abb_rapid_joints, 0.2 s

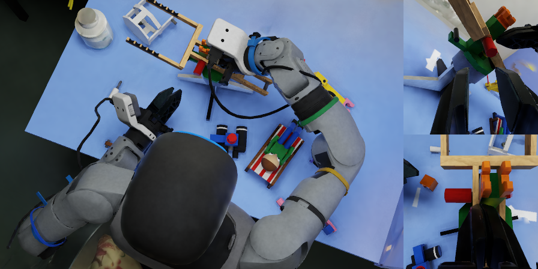R joints -84 -31 54 11 46 48 47, 307 67 178, 2 70 -71, 100 -3 0, 0. L joints 34 35 -14 -48 -60 -7 10, 221 118 154, 97 -25 -6, -13 -70 70, 24. Camera -14 -32 1008, 20 8 -98, 36 -93 0
T_ROB_R: MoveAbsJ [-83.9,-31.2,53.6,11.1,46.4,48.1,46.6], vmax, fine, tool0;
T_ROB_R: g_MoveTo 0.0;
T_ROB_L: MoveAbsJ [34.1,35.1,-13.8,-48.1,-59.9,-6.8,10.1], vmax, fine, tool0;
T_ROB_L: g_MoveTo 23.9;

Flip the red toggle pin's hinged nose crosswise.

T_ROB_R: MoveAbsJ [-84.1,-32.3,53.4,10.5,46.7,48.4,47.1], vmax, fine, tool0;
T_ROB_R: g_MoveTo 41.1;
T_ROB_L: g_MoveTo 23.5;
